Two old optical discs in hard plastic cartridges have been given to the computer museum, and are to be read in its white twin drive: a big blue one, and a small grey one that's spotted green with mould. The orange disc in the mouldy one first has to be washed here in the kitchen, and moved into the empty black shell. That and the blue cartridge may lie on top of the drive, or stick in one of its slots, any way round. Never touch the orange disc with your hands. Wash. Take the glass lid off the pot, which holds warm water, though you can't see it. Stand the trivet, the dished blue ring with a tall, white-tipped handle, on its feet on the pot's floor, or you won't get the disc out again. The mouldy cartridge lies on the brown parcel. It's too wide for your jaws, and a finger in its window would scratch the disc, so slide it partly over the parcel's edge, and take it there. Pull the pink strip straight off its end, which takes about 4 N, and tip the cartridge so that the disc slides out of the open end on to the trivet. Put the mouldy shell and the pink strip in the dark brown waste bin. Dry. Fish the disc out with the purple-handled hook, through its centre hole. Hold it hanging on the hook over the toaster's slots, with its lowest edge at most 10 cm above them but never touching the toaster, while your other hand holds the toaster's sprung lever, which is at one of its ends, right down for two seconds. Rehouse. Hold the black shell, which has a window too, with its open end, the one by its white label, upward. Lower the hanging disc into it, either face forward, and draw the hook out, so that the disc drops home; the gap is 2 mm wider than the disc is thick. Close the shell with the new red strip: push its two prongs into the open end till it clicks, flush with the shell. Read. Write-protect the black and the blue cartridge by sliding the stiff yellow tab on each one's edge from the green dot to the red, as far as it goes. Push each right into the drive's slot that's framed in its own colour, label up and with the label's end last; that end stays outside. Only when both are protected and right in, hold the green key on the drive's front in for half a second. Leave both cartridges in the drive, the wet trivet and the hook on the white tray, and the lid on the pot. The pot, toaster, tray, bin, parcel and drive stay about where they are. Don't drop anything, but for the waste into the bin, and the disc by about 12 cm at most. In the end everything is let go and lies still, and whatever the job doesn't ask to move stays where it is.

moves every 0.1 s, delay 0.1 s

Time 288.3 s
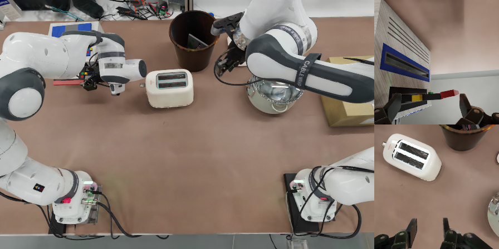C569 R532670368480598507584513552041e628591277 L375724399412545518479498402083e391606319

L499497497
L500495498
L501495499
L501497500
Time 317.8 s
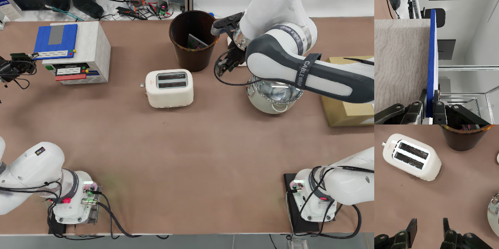C569 R533670368481598507585513552041e628591277 L322714424578501562500400501009e322626322

hold
hold
hold
hold
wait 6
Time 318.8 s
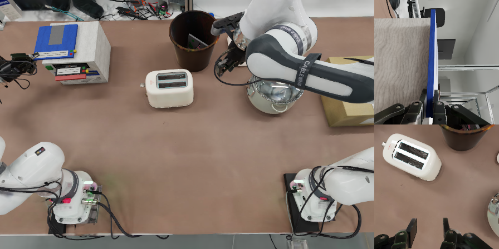C569 R533670368481598507585513552041e628591277 L323714424578501562500400501009e322626322

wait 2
L499491499
L499481499
L501469492
L503458484500502501491
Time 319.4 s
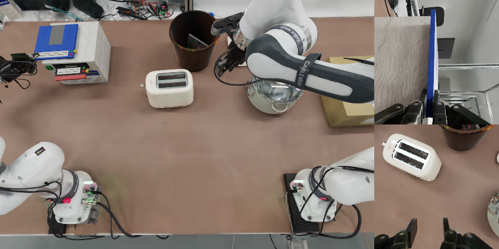C569 R533670368481598507585513552041e628591277 L324713424579500562500400500009e323625322

L508451466500503501491
L511449451499504501491
L513457433499504501491
L514467421499504502491
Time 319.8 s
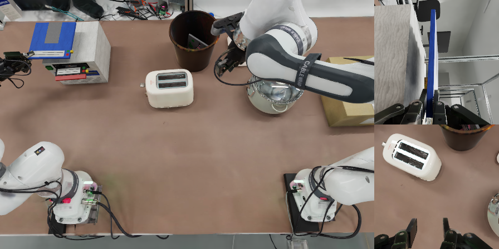C569 R533670368481598507585513552041e628591277 L326702416582499557501400497009e326618317

L515480414500503502491
L515490412501502501491
L516500412502501501491
L515507413502501501491
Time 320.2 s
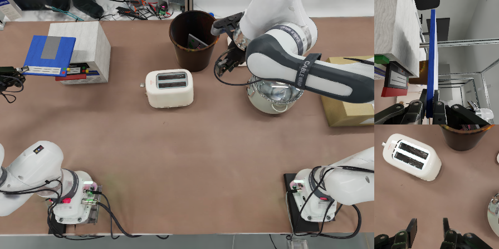C569 R533670368481598507585513552041e628591277 L330698390586500552503400497009e330609307

L515515415
L515519417502500501491
L515527422501498500491
L516534426500496500491
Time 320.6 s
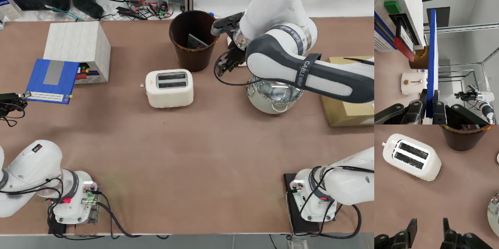C569 R533670368481598507585513552041e628591277 L335705363587500549503400495009e330607300

L517548444498491500491
L518563460496488500491
L519573483494485500491
L520576498494485500491
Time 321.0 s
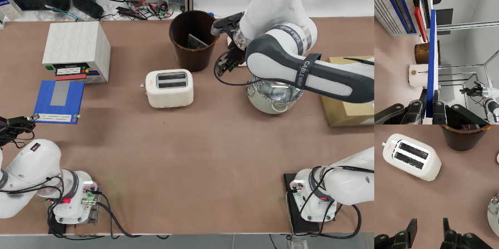C569 R533670368481598507585513552041e628591277 L341718345583501555504400496009e325609298

L512563525495486500491
L505549545495488500491
L499529555496493500491
L494516558497497501491
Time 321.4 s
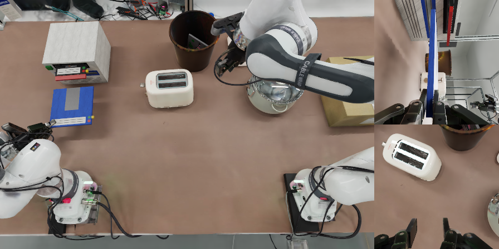C569 R533670368481598507585513552041e628591277 L347736349576502565502400501009e317618303

L491507548498499502491
L488505538497498501491
L488505524496497501491
L488506515495497500491
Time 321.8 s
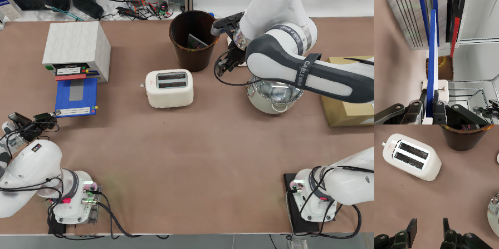C569 R533670368481598507585513552041e628591277 L348737361576502565504400499009e318620308

L488506510495497500491
L489505509496497500491
L489505509496497500491
L489505509496497500491
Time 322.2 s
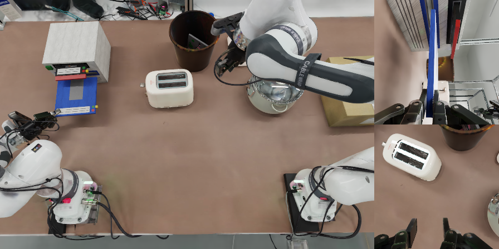C569 R533670368481598507585513552041e628591277 L347738362576502565504400499009e318620309

L491504508496497500491
L494503505497498500491
L498502503
hold
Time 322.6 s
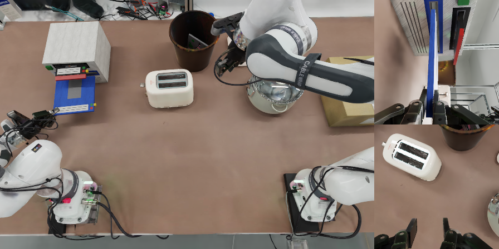C569 R533670368481598507585513552041e628591277 L345739364574504567504400503009e318620309

hold
hold
hold
hold
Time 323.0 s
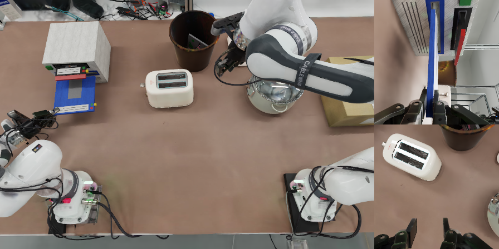C569 R533670368480598507585513552041e628591277 L345739365574505567504400503009e318620309

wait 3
L499499502501500499491
L498499504502500498491
L498499506
L498499507
L499499508
L500499509
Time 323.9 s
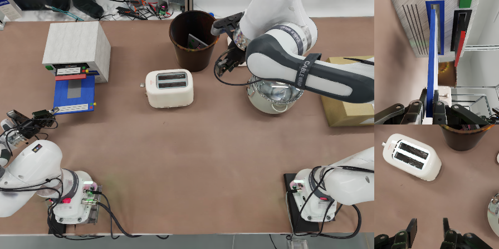C569 R533670368480598507585513552041e628591277 L344739365574505567504400503009e318620310

L501499510
L501499511
L501500511
L500500511
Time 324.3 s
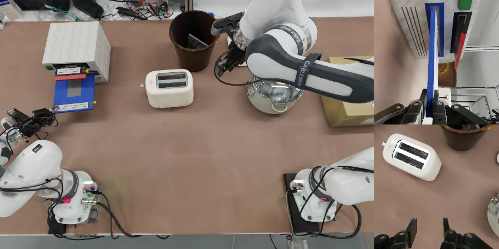C569 R533670368480598507585513552041e628591277 L344739367574505567504400503009e319620310

L500500510
L500500510
L500500508
L501500508
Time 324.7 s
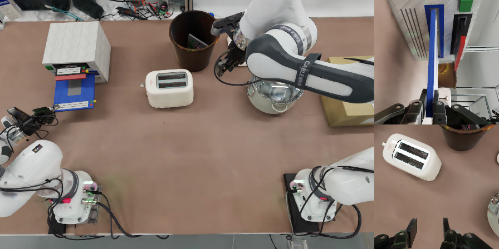C569 R533670368480598507585513552041e628591277 L344739369574505567504400503009e319621311

L501500507
L501500507
L501500507
L501500507
L501500506
L501500505
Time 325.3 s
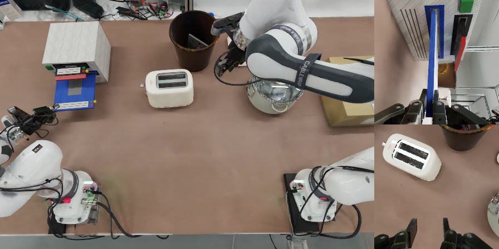C569 R533670368480598507585513552041e628591277 L344739370574504567503400503009e318621311

L500499502
L499498501
L499497500
L499497499
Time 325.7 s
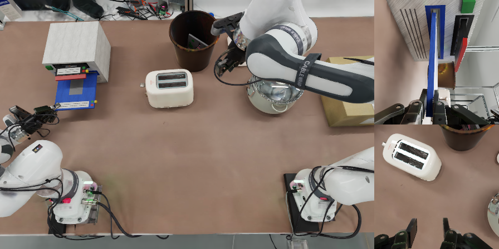C569 R533670368480598507585513552041e628591277 L344740371575503567502400502009e318622312

L499497499
L499497499
L499498499
L499498499
L499498499
L499498499
L499498499
L499499499
L499499499
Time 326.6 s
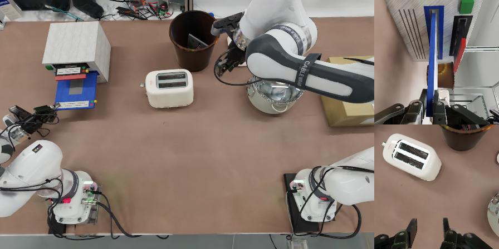C569 R533670368480598507585513552041e628591277 L344739371574502567502400502009e318622312

L499499499
hold
hold
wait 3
L502500499
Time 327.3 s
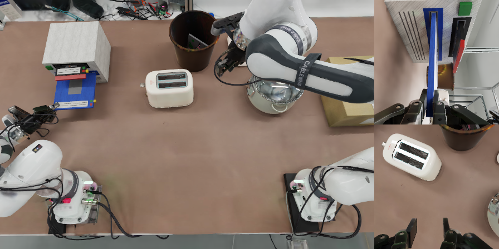C569 R533670368480598507585513552041e628591277 L343739371574502567502400501009e317622312

L502501498
L502501498
L503501498
L504502498
L505502497499500500491
L505502498
L505502499
L504502501
L503502503
L502502506
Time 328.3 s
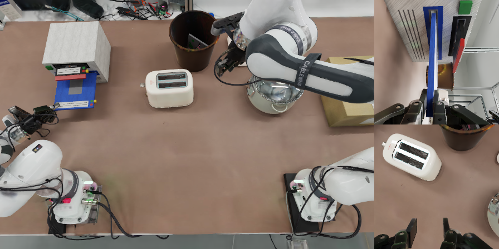C569 R533670368480598507585513552041e628591277 L344739371574502567501400501009e318622311

L501502508499500500491
L500503510
L499503512
L499503512
L499503511
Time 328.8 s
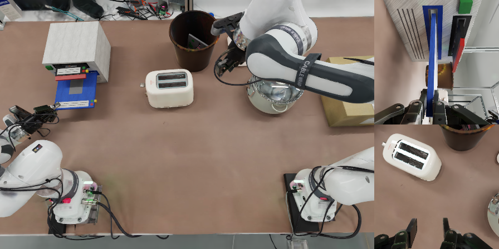C569 R533670368480598507585513552041e628591277 L345738371574501567501400502009e318622312

L498503510
L498503510
L498503510
L498503510
L499503509
L500503507
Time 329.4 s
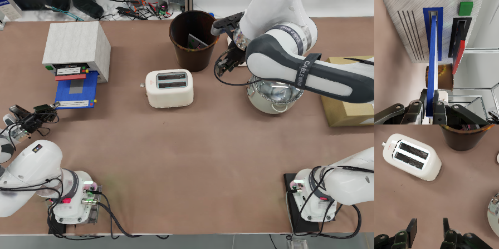C569 R533670368480598507585513552041e628591277 L344739372574502568501400502009e318622312

L501502504
L501502501
L500502499
L500502499
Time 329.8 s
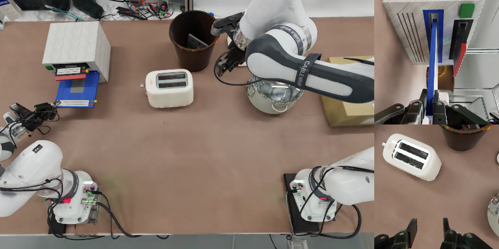C569 R533670368480598507585513552041e628591277 L344739374574502567501400502009e318622313

L500502498
L500502498
L500502498
L500502498
L500502498
L500502498
L500502498
L500502498
L500501498
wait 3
L498500498
L496499496
L493499496
L491499496
L489499496
L488498497
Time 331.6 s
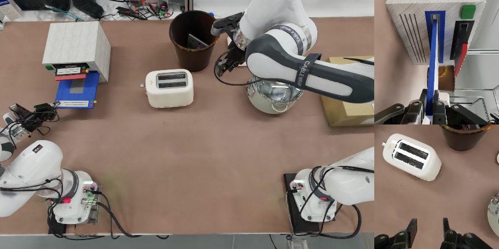C569 R533670368480598507585513552041e628591277 L343739374573503568501400503009e318622313

L487498497
L487498497
L490498496
L493498495
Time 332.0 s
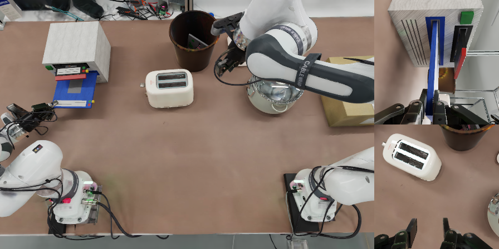C569 R533670368480598507585513552041e628591277 L341739374573503569502400503009e318622312

L496498495
L497498495
L497498495
L499499496
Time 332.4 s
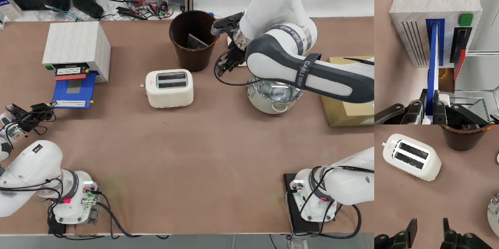C569 R533670368480598507585513552041e628591277 L339739374573503568502400503009e317623312

L500499497
hold
L502498500
L502498501
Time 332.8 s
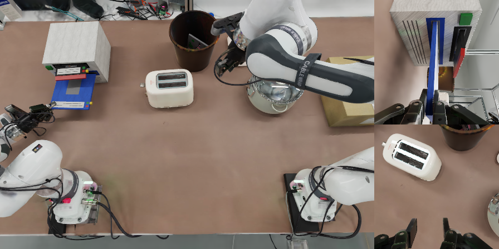C569 R533670368480598507585513552041e628591277 L339739373574502567501400503009e317623312

L502498501
L502498501
L502498501
L501499501
L501499501
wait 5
L500500501499499501491
L500500502499498501491
L502500502499497501491
L503500503499496501491
L505500505499494501491
L506500506499493501491
L507500508499493502491
L506500510499493502491
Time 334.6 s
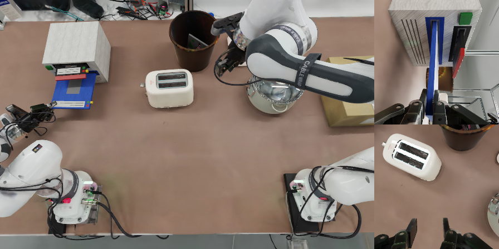C569 R533670368480598507585513552041e628591277 L340739373573502568500400503009e317623312

L505500511499493503491
L505499513499493503491
L505499513499494503491
L504499511500494503491
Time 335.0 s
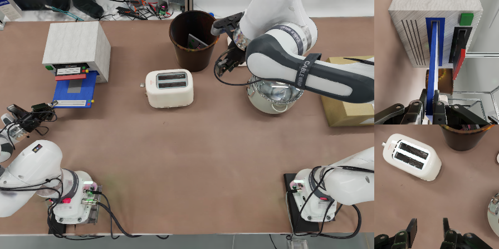C569 R533670368480598507585513552041e628591277 L341739374572502569500400503009e317623312

L504499510500495502491
L504500509500495502491
L504500509500495502491
L504500508500495502491
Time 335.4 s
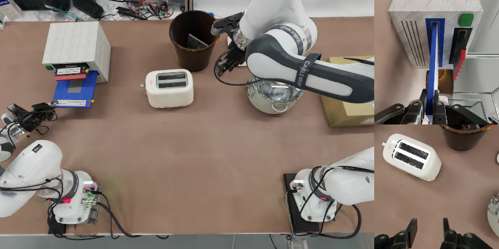C569 R533670368480598507585513552041e628591277 L341739375572502570500400503009e317623312

L504499507500496502491
L504499507500496502491
L504499506500497502491
L503499505
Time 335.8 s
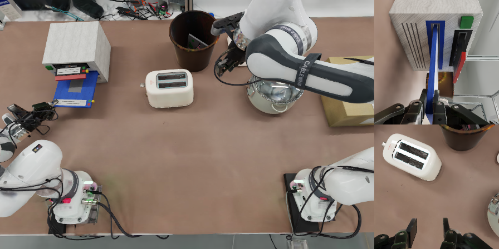C569 R533670368480598507585513552041e628591277 L341739376570502572500400503009e318622312

L502500503
hold
hold
hold
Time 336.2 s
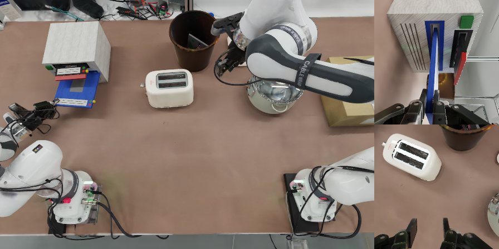C569 R533670368480598507585513552041e628591277 L342739377569503573501400503009e319621312

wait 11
L499500496499499500491
L499500492500497500491
L499500490500496500491
L499499488500495500491
L496499488500495500491
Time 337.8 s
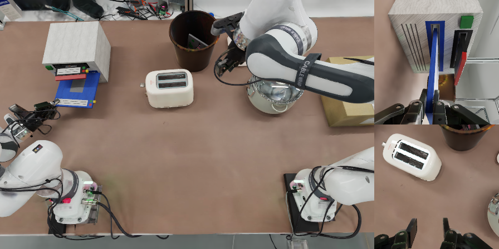C569 R533670368480598507585513552041e628591277 L343739376567503574501400503009e319621312

L495499489499495500491
L493499491499496500491
L492499493
L490499494
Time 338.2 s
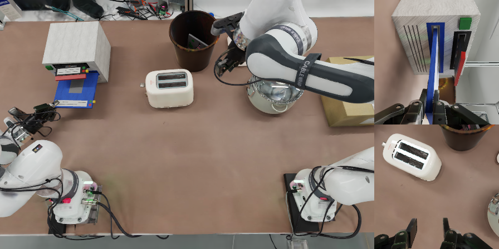C569 R533670368480598507585513552041e628591277 L342739374563504577501400503009e319620311

L490499495
L492499496
L493499496
L495500496
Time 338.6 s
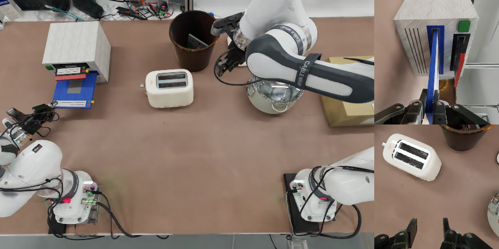C569 R533670368480598507585513552041e628591277 L340739374562504578502400504009e319620310

L495500496
L495500496
L495500496
L496500496
L497500497
L499500498
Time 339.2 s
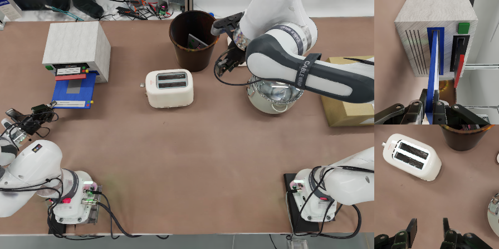C569 R533670368480598507585513552041e628591277 L339739374562504579502400504009e319620310

L499500498
L499500498
L498500499
L498499501
L498499503
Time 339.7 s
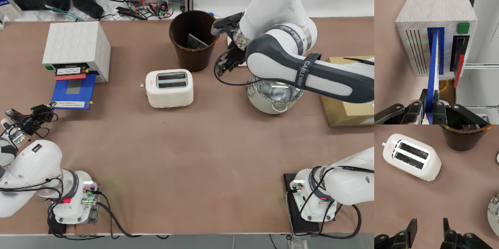C569 R533670368480598507585513552041e628591277 L339739373562504578502400504009e319620309

L498500504
L499500506
L499500508
L499500510
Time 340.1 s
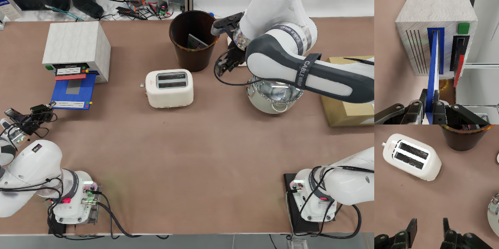C569 R533670368480598507585513552041e628591277 L338739373563504578502400504009e319620309

L499500511
L499500513
L499500514
L500500513
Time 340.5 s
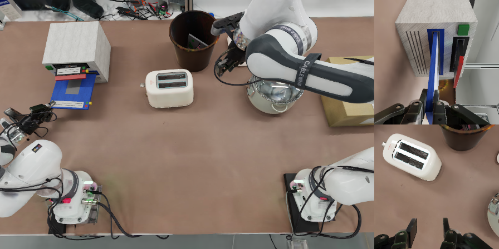C569 R533670368480598507585513552041e628591277 L338739374563504578502400504009e319620309

L501501512
L503501511
L503501511
L504501511
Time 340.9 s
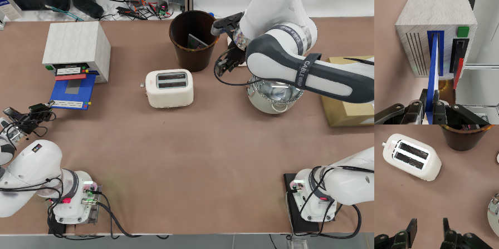C569 R533670368480598507585513552041e628591277 L337738374563505578502400505009e319620309

L504502510
L504502508
L503503505
L502503503
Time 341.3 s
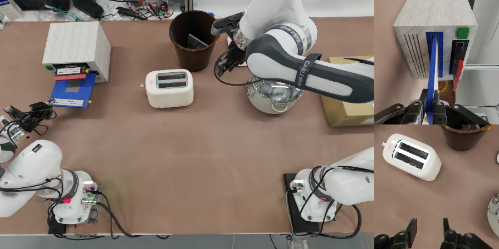C569 R533670368480598507585513552041e628591277 L338738377563504578501400504009e319620310

L501502500
hold
hold
hold
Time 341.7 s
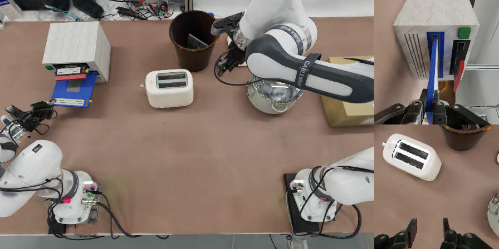C569 R533670368480598507585513552041e628591277 L338739377563504578501400504009e319620311

L499501498501499500491
L499501497500498500491
L499501496501497500491
L500501494501496501491
L500501493500495501491
L500500491500494500491
L500499491500493500491
L500499490500493500491
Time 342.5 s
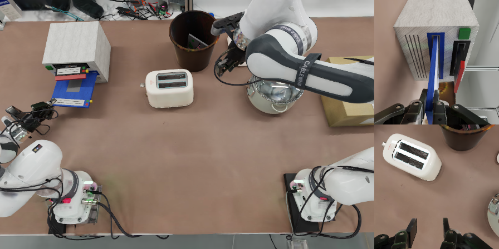C569 R533670368480598507585513552041e628591277 L338739377561504579501400504009e319621311

L499499491500493500491
L499499491499493500491
L498498493499493500491
L498498494499493501491
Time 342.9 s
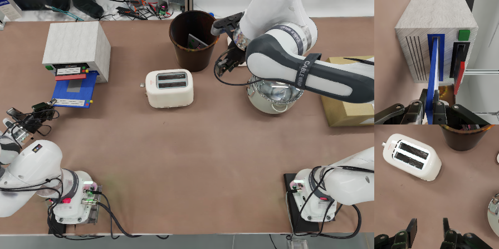C569 R533670368480598507585513552041e628591277 L338739377558503582501400503009e318621311

L498498495499493501491
L498497496499493501491
L498497498499493500491
L498497499499492500491
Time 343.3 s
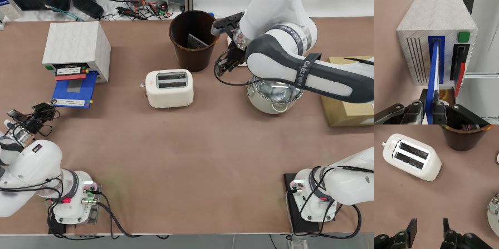C569 R533670368480598507585513552041e628591277 L338740377554503584501400503009e318621310

L498496500499492500491
L499496501499493501491
L500496502499493501491
L501495503499493501491
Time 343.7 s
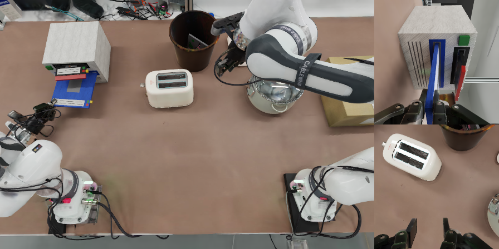C569 R533670368480598507585513552041e628591277 L338740378550502587500400503010e318621310

L502495501498495501491
L504495499498497500491
L504495499
L504495499
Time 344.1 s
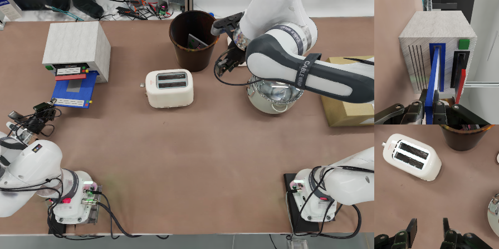C569 R533670368480598507585513552041e628591277 L337740378547502588500400503010e319621310

L504494499
L504495499
L504495499
L504496498
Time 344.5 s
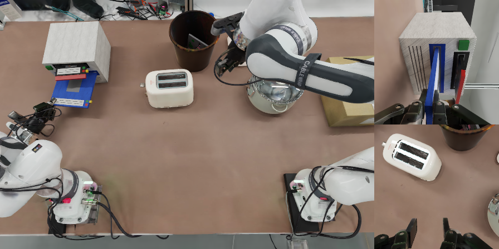C569 R533670368480598507585513552041e628591277 L337740378545503589500400504009e319619310

L503498499
L501499498
L498500498
L497500498
